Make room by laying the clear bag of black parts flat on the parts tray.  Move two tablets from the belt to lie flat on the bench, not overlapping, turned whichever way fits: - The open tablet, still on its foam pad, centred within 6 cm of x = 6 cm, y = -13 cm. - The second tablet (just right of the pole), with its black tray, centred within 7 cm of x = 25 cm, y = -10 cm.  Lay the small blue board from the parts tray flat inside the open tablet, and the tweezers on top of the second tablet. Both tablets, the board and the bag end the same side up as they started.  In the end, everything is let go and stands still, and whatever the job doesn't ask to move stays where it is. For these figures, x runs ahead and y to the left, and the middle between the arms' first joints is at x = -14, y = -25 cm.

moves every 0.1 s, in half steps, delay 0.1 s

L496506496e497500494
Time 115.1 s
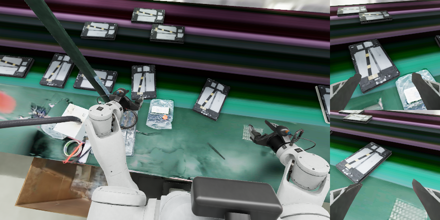C567 R602679309487558580599499516082e579664187 L461680350533559574592497461083e460672230

L484524483498500502500e488498477
L466552463494500505500e473494452
L450572442492498505500e463488429
L437584427490496505500e454478412
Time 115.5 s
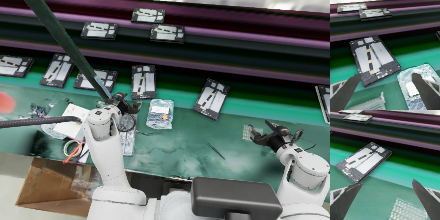C567 R602679309487558580599499516082e579664187 L456687344532559574592498461083e456670222

L428588412488496505500e447466402
L419584403489494507500e442452397
L412576398491490507500e442440397
L410564396490488505500e443430403
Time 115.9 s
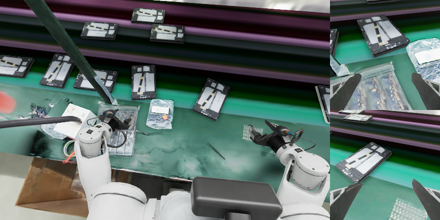C567 R602679309487558580599499516082e579664187 L441701328527563573594499465083e445662205

L408550400490488503500e444422415
L411536408492486503500e449420428
L418526419494486505500e456424442
L431518432494488505500e464432455
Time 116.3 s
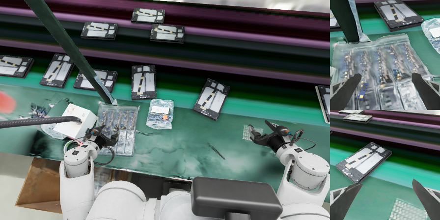C567 R602679309487558580599499516082e579664187 L424708311519565574597499475083e436649190

L447512449494490503500e473446470
L467506469496494502500e482466484
L485504485e493486493
L495502494
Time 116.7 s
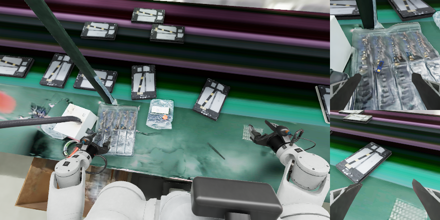C567 R602679309487558580599499516082e579664187 L417709305515567573598500480083e432641185

hold
hold
hold
L499510510500504500484
L498520522500508500484
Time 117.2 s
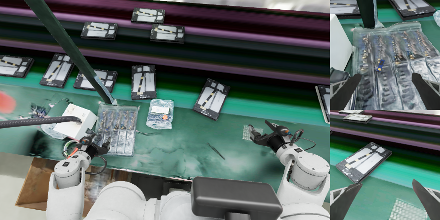C567 R602679309487558580599499516082e579664187 L416710305515567573598500479076e430641187

L502532540500514500475
L501540552500518500483
L502542548500514500475
L502538540500510500482
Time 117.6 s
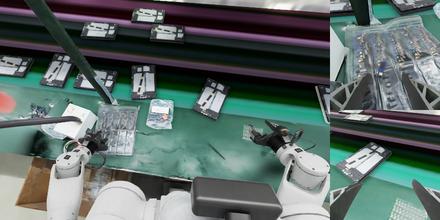C567 R602679309487558580599499516082e579664187 L416718312522567571595500470045e426644195

L504530524500504500484
L503520516502502500492
L505512508
L502510502
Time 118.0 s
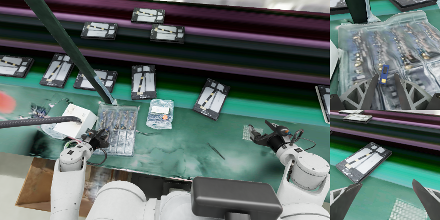C567 R602679309487558580599499516082e579664187 L416722316524566571595500467029e424646200

L502508500
L502508500
L502506498
L502506498
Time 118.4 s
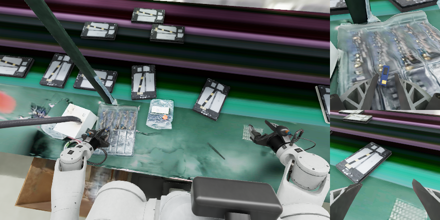C567 R602679309487558580599499516082e579664187 L416722316524566571595500467029e424647200

L502506498
L502506498
L502506498
L502506498
L502506498
L502506498
L502506498
L502506498
L502506498
L502506498498500500479
L502506498498500500479
L502508496496498500488
L501508494
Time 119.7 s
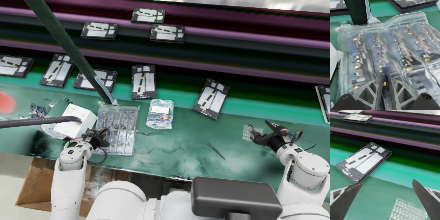C567 R602679309487558580599499516082e579664187 L416722316524566571595500467010e424647201

L501508494
L501508494
L502508496
L502508496
L501508494
L501508494
L502508496
L502508496
L501508494
L501508494
L502508496
L508486495
L511464493
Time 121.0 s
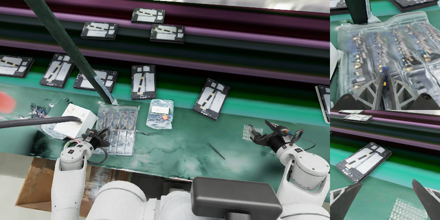C567 R602679309487558580599499516082e579664187 L417721316524567570595500468010e424646199

L530438499
L545424504500502500500
L588444520502508500500
L618470533502512500500
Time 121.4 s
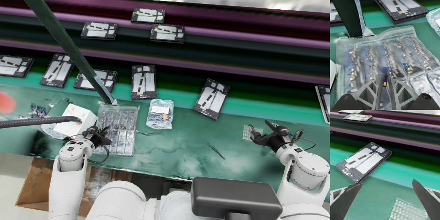C567 R602679309487558580599499516082e579664187 L426709317524567570594501466010e425645197

L640488539502516498500
L641490545502516498500
L641494545502516498500
L641492549504516500500
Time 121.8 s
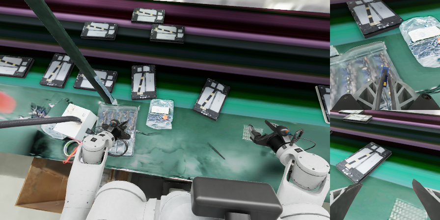C567 R602679309487558580599499516082e579664187 L453709325532568566590500457010e427651203

L641492549502514500500
L643490549502514498500
L643488551504516496500
L641490549504516498500
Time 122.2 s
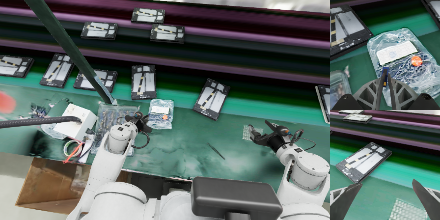C567 R602679309487558580599499516082e579664187 L481709333538568563585500448010e432660216

L639490549504514498500
L643488549502514498500
L641490549502514498500
L643488549504514498500
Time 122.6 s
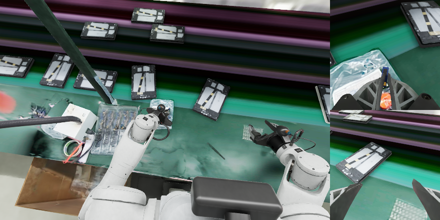C567 R602679309487558580599499516082e579664187 L508709342544568559580500440010e443667232

L641490547502514498500
L643488547502514498500
L641488547502514500500
L643490545502514500500e579488589
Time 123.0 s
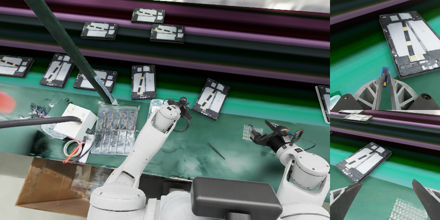C567 R602679309487558580599499516082e579664187 L536710350550568554574500433010e459669248

L641488547502514498500e581478589
L641490547502516498500
L608510536502512500500
L572530523502508500500
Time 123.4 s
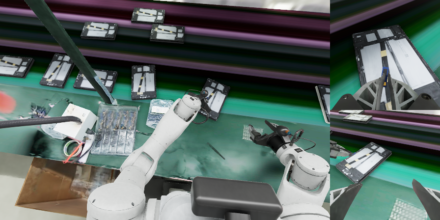C567 R602679309487558580599499516082e579664187 L561711358555567550567500426010e473666262

L533546509
L512546503
L502530500
L502514498
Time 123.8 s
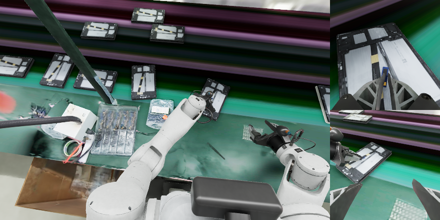C567 R602679309487558580599499516082e579664187 L565720359556567549567500425010e479664266

L504500500
L504498500
L504498500
L504498500
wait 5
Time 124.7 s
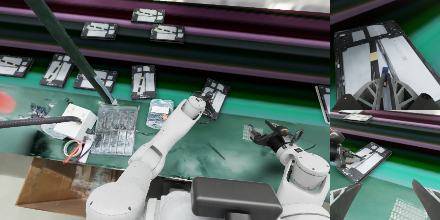C567 R602679309487558580599499516082e579664187 L565720359556567549566500425010e479664266

hold
L500498500500500500517
L500496500500500500517
L500496500500500500511
hold
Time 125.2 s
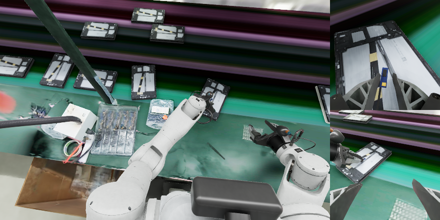C567 R602679309487558580599499516082e579664187 L566719359556567549566500425026e479664266

hold
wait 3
L496474498
L494448497
L459434490498508504508
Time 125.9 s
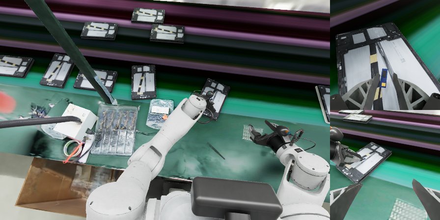C567 R602679309487558580599499516082e580664187 L565714359556567549566500425026e475664266

L422438481497516510508
R475510508498490498500 L384470483497522516508
R449518515496480496500 L372496480498528518505
R418530524493466495495 L358512481496530522507
